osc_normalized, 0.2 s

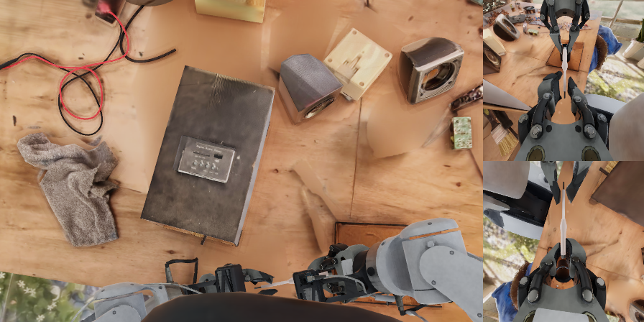R 197 -113 139, -20 50 -85, 93 37 0, 9. L 167 -32 133, 34 -89 -30, -93 -36 0, 10. Camera 207 21 1054, 17 3 -98, 16 -99 0

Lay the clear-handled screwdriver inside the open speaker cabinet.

[0.002, 0.000, 0.000, 0.000, 0.000, 0.000, 0.18, -0.004, -0.001, -0.001, 0.000, 0.000, 0.000, 1.00]
